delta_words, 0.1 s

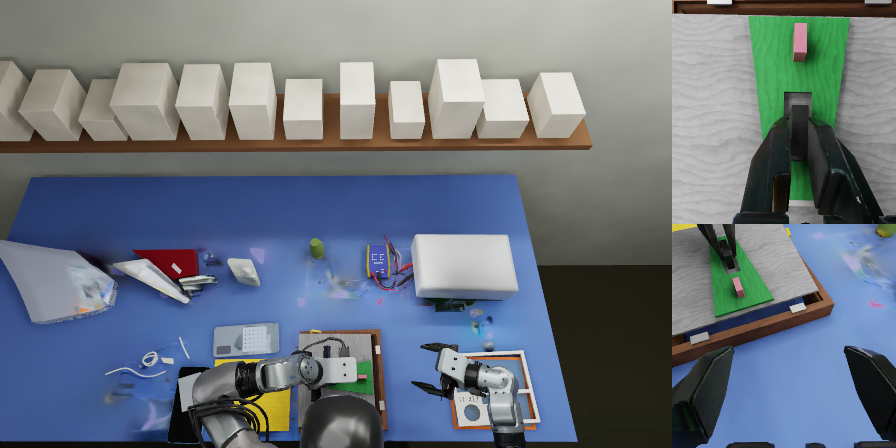R 181 999 169, -82 50 28, 34 2 94, 74. L -6 1033 149, 47 88 4, 2 3 -100, 10. Camera 1095, -1 89 46, 100 1 0

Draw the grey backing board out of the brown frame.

R right 0 tipaway 0 open 1 L left 1 up 8 tipaway 0 close 10
